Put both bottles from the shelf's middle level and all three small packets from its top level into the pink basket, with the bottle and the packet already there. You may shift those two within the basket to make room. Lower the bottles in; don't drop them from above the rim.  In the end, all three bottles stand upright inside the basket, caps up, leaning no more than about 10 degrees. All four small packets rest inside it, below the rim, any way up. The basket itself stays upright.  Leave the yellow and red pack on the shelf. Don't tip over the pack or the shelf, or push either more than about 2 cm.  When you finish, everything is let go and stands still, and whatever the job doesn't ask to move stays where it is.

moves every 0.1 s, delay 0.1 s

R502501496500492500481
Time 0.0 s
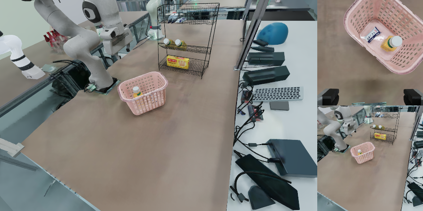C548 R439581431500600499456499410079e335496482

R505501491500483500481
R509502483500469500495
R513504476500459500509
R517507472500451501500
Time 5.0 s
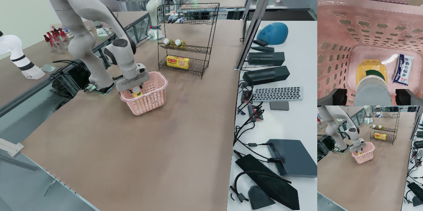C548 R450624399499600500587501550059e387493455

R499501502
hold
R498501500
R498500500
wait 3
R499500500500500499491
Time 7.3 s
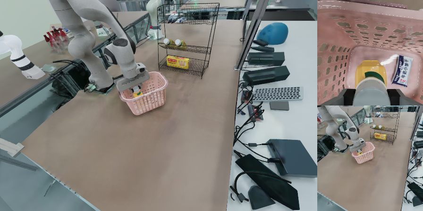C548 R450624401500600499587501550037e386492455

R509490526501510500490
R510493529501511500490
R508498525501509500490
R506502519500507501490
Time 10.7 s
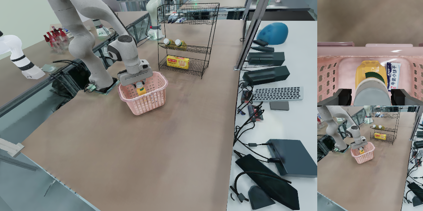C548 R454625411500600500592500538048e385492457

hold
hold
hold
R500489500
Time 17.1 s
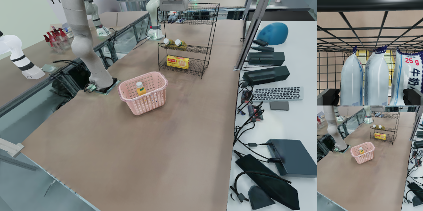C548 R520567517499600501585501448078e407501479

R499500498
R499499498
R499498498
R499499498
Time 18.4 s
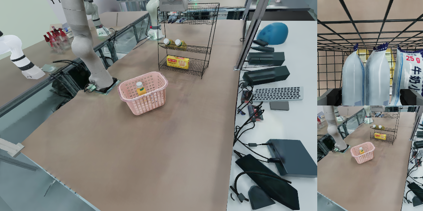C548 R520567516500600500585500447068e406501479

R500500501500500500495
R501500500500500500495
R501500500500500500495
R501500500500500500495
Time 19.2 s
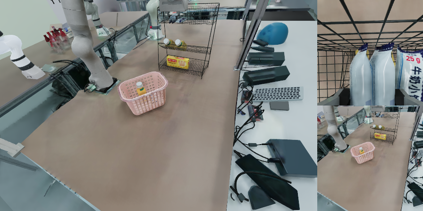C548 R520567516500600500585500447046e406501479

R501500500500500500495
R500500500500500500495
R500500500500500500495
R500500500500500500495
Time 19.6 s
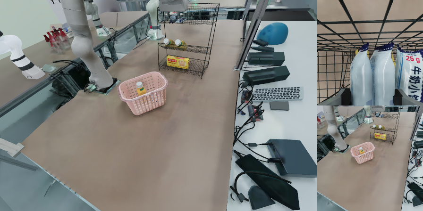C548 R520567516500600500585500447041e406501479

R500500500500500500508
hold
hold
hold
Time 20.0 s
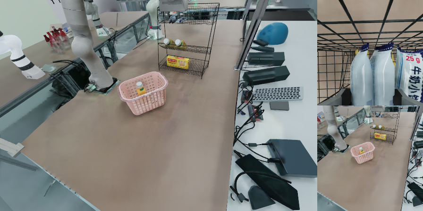C548 R520567516500600500585500447041e406500479

R500490500
R500481500
R500462500
R499447500
R495440495
R492441491
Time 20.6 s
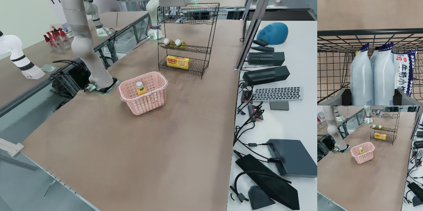C548 R521558516501600500585499447041e406500479

R484457476
R477473463
R466488444
R456497430500497502500
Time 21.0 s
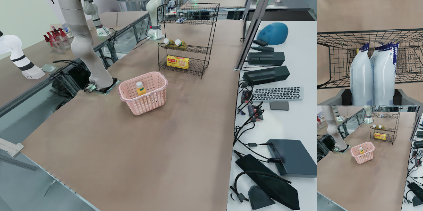C548 R518545510502600500584498445041e401498477

R449506419500493500500
R446511415501490498500
R447520415501485494500
R449527417501480491500
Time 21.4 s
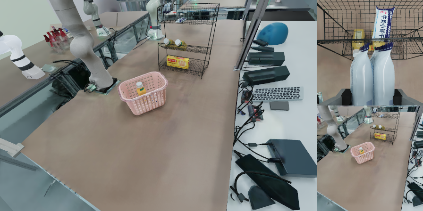C548 R507546483503600498587497451041e386492470

R451534419501476489500
R453538420501474488500
R455539421501472487500
R457539422501472487500
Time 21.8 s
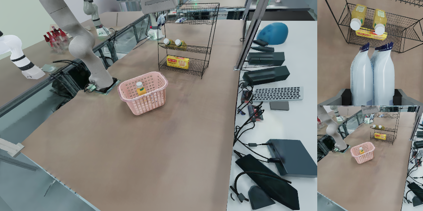C548 R497556457514599499595487472041e371489466

R459538423501472486500
R461537425502472486500
R463536426502472486500
R465535426502472486500
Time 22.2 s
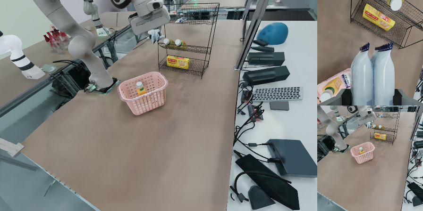C548 R486568432525597502597475498041e362489461

R468537429502473486500
R471540431502473486500
R477548443502476487500
R484555452501480489500
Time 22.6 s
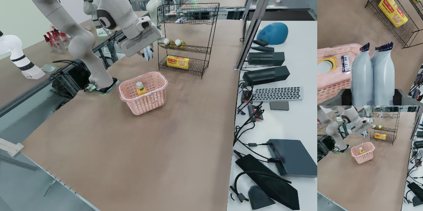C548 R475579409536593511590463522041e361490456

R493558468500485492500
R500558479499489495500
R505548489498493497500
R507538494498496499500
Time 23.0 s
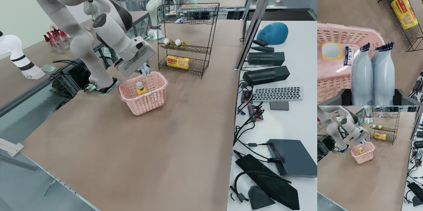C548 R471595401540590518584456532041e369490453

R507523496498498499500
R507511497
R507502496
R507498496
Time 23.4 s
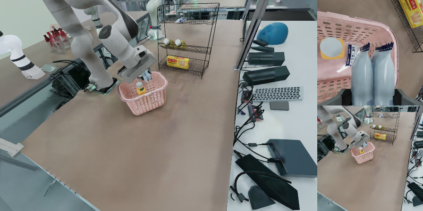C548 R471602401539591517584458534041e377491454

R506497497
R506497497
R505498498
R504500499
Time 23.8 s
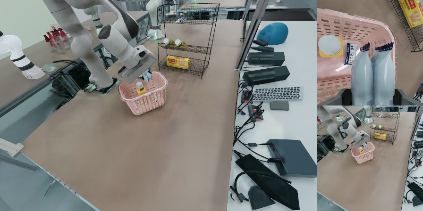C548 R472601400541590517583456534041e378491454

R502501500
hold
hold
hold
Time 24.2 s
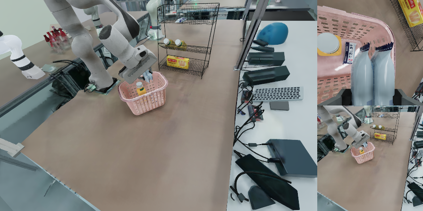C548 R473601400541590516583456534041e378491454

hold
hold
R499508501
R500518501
R500535501
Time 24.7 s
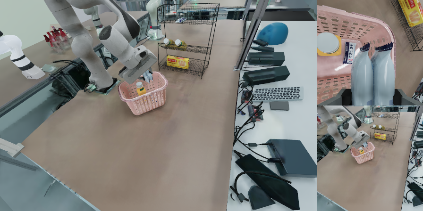C548 R473602400542589517583455534041e381491455

R499550500
R500561499499499503500
R501567498498499504500
R503568497498499504500
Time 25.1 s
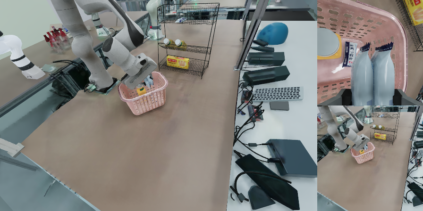C548 R472613401544588517582453533041e391494457

R503569496499499504500
R503561495500499503500
R502553494e511520435
R502540493e488516419
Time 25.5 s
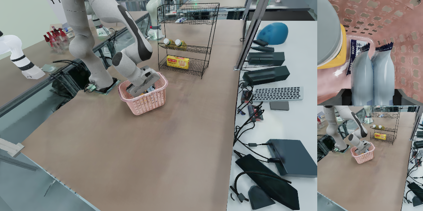C548 R473635402539591517584458533041e407502454

R502530493499499497500e474516411
R503525493498498497500e470517416
R505522494498498497500e472519423
R507516495498498497500e477517440
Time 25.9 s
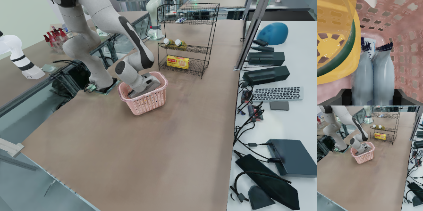C548 R471642401538591517585458532041e406505440

R507510496499498497500e483513458
R507504496
R506500497
R505498498
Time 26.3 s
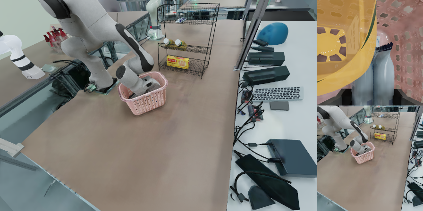C548 R472646400540590518584456532041e402509428

R504497498
R503497498
R501498497
R500499498
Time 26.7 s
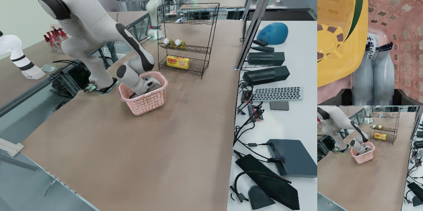C548 R473645400541590517583456535041e401509428

hold
hold
hold
hold
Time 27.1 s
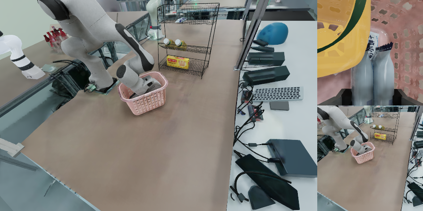C548 R473646400541590517583456534041e401509427

R500500501500500500531
R500500501500500500531
R500500500500500500520
hold
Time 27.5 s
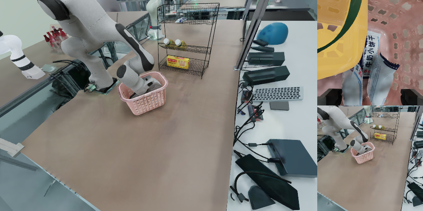C548 R473645400541590517583456534073e401509427

hold
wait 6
R498490500
R498481499
R497461499
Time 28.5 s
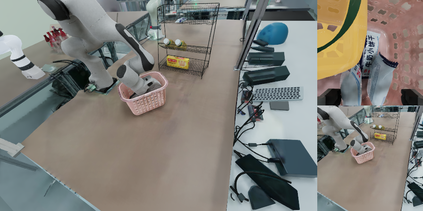C548 R474645399541590517583456534073e400508428

R496443500e470466538
R494423503e461457555
R491410506
R488403508
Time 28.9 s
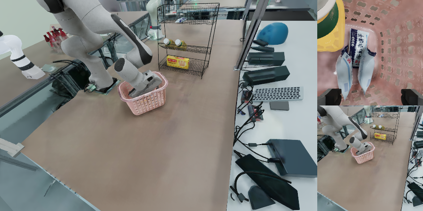C548 R476629397542589517583455534073e394501437

R486401510
R490408520500503504500
R495415530500507506500
R505428550500513509500
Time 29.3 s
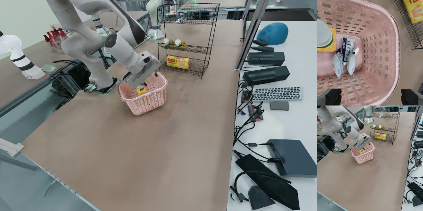C548 R477602399541590516584456532073e384492455

R515437567501518511500
R522443579501521513500
R525446583500522514500
R527445581500523514500
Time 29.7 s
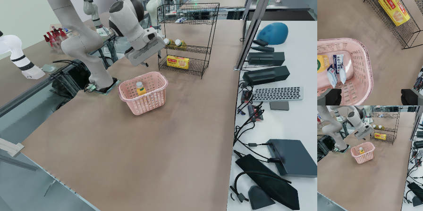C548 R486584419534594510593465515073e377490472

R528444577500524513500
R530443574501525513500
R531444572501525514500e502501508
R532444570501525514500e511500493
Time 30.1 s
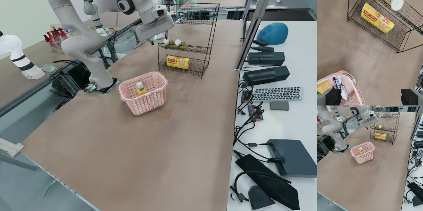C548 R496568444523597503597477492073e375491481

R534444569502525514500
R537447571503524513500
R540449572504523513500
R543456572505520512500
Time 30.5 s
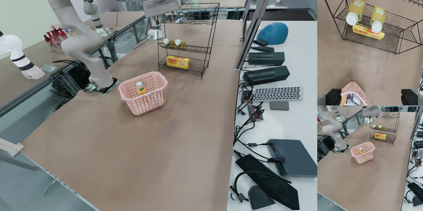C548 R505552466512599495594487468073e381491477

R546462571506518511500
R548474570508514509500
R550486571509512508500
R547500565508508508500
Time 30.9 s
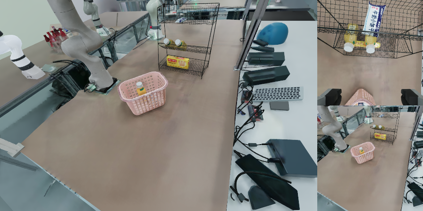C548 R517540488506600494588492454073e397496463

R542507559506505507500
R532509546505503506500
R524506535503501505500
R514501519502501504500
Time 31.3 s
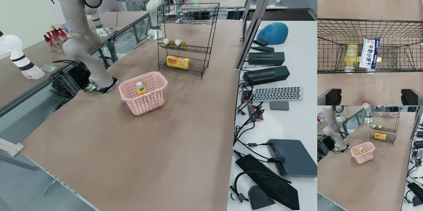C548 R528543504503600499586497450073e415506460

R507497508501500503500
R502495502
R499495500
R498497500
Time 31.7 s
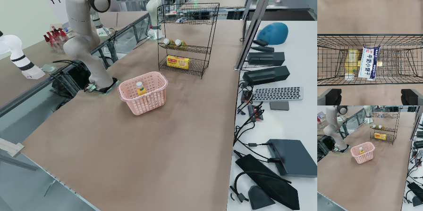C548 R531543506502600501586499449073e420510461

R497498502499499503500
R498499502
hold
hold
